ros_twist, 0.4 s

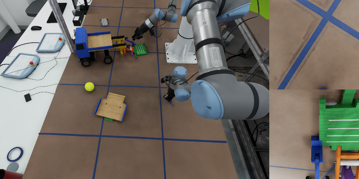R 431 -95 88, 70 16 -69, -22 97 -1, 29. L 145 510 16, 1 0 -100, -84 -54 0, 12. Camera 379 1118 998, 2 -57 -82, -100 -3 0

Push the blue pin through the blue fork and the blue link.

right_twist: {linear: {x: 0.000, y: 0.000, z: 0.000}, angular: {x: 0.00, y: 0.00, z: 0.00}}
right_gripper: {position: 0.029}
left_twist: {linear: {x: 0.005, y: -0.007, z: 0.084}, angular: {x: 0.00, y: 0.00, z: -0.04}}
left_gripper: {position: 0.000}
